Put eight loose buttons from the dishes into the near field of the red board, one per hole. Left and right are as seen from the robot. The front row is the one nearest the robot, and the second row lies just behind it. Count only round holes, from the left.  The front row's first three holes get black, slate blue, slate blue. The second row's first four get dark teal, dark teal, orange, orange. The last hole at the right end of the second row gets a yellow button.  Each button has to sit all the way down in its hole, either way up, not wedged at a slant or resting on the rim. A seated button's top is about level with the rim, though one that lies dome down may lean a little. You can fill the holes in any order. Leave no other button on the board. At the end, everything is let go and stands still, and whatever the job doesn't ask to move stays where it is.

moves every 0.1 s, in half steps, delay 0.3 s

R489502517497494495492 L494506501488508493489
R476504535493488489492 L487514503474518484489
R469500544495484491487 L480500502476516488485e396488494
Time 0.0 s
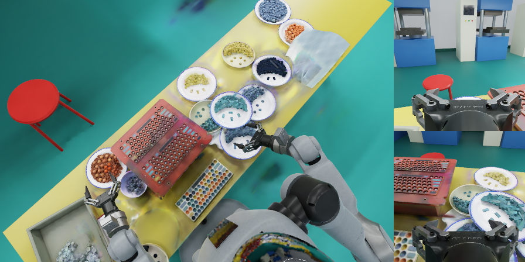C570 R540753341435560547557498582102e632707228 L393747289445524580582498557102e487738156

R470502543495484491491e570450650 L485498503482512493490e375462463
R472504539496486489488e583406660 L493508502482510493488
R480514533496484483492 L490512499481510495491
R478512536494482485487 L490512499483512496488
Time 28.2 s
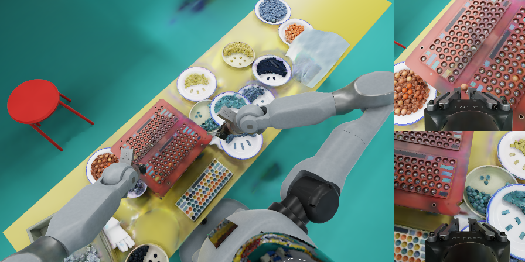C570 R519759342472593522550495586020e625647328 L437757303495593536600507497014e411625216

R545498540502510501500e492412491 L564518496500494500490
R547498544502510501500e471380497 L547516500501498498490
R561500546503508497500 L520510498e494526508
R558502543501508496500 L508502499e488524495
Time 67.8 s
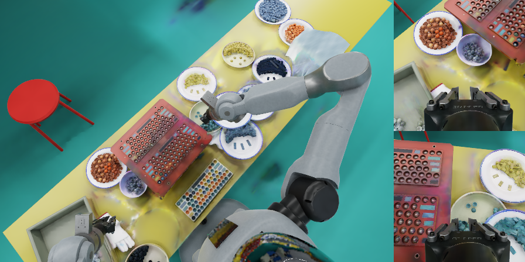C570 R504759365473591532564492577020e604641340 L414745250496594535600502506023e421605165

R578496625503526503500
R579500623503526503500
R581500622503526503500
R581500622502524501500
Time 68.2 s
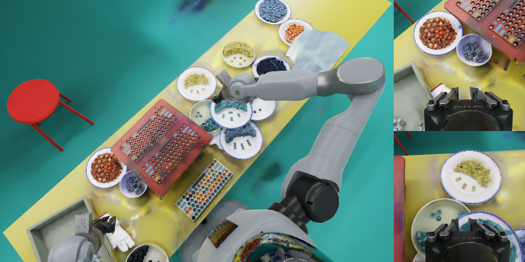C570 R518759389477590537576494564020e612642336 L414745250496594535600502506023e421605165

R581502622502524501500e478486511
R581500625504526501505e466482516
R581498625504526501505
R579510618503524500500
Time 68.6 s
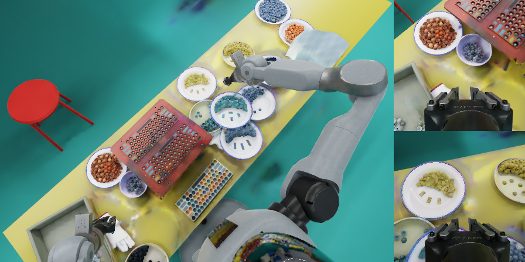C570 R534759413481589541587495550020e613644336 L414745250496594535600502506023e421605165

R577522614503524500500
R561546592503518500500
R549566575504514498500
R539576550501512498500
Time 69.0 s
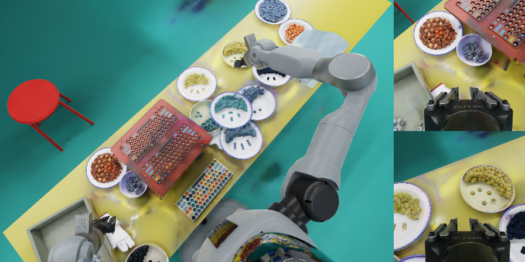C570 R549760437487588545594497534024e605643340 L414745250496594535600502506023e421605165

R531572541501508498500
R523554532500506497500e448540516
R516540521e456530513
R507518514
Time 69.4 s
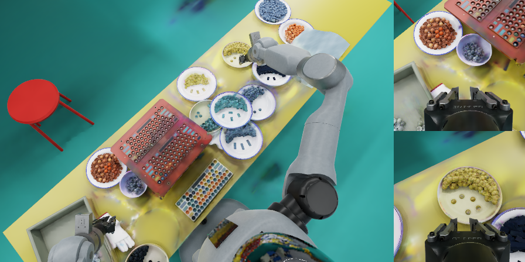C570 R557773450491588547597497524024e594651345 L414745250496594535600502506023e421605165

R507506504
hold
hold
hold
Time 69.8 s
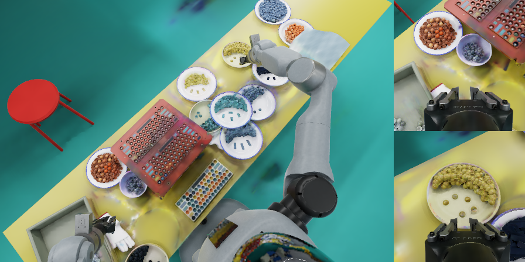C570 R560780454493588547597496522024e587657348 L414745250496594535600502506023e421605165

hold
R497516513
R494532526
R498536522
R503532513
R503518505
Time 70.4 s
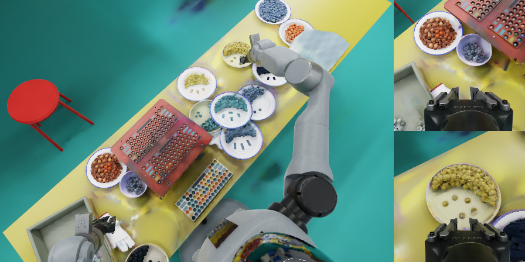C570 R560782455492588547597496522024e585659348 L414745250496594535600502506023e421605165

R500506503
hold
hold
hold
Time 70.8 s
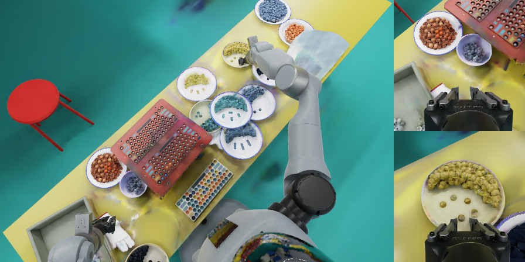C570 R560787457493588547597496522024e580666348 L414745250496594535600502506023e421605165

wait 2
R498502499
R498504499
R500506500
R500504500
R502504501
R502504501
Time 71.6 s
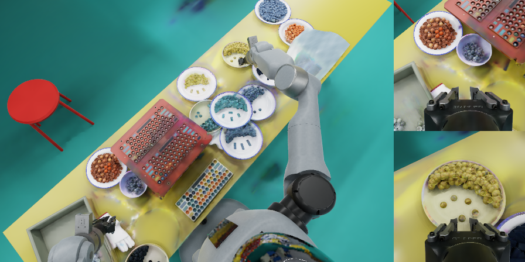C570 R559787457493588547597496522024e580666348 L414745250496594535600502506023e421605165

R500506500e487498503
R500508500e487498503
R503508497
R500500500
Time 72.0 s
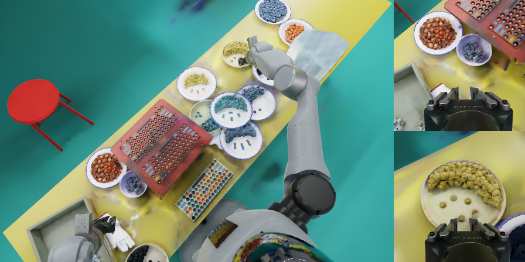C570 R559788458493588548598496522024e579667348 L414745250496594535600502506023e421605165

hold
hold
hold
hold
